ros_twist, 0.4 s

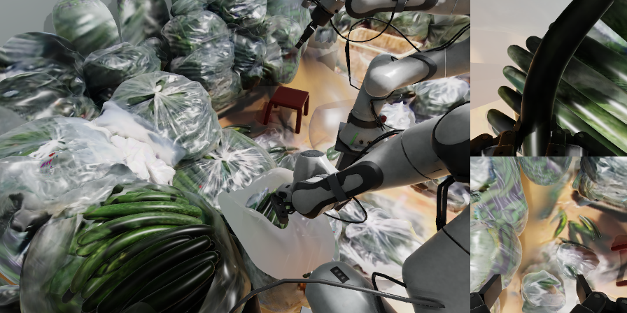R 351 -534 900, 49 0 -87, 0 -100 0, 88. L 143 135 474, -7 27 -96, 50 -82 -27, 33. Camera 166 634 1332, 28 -66 -70, -92 -38 0

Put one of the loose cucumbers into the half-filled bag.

right_twist: {linear: {x: 0.000, y: 0.000, z: 0.000}, angular: {x: 0.00, y: 0.00, z: 0.00}}
right_gripper: {position: 0.088}
left_twist: {linear: {x: 0.001, y: 0.000, z: -0.007}, angular: {x: 0.00, y: 0.00, z: 0.00}}
left_gripper: {position: 0.000}
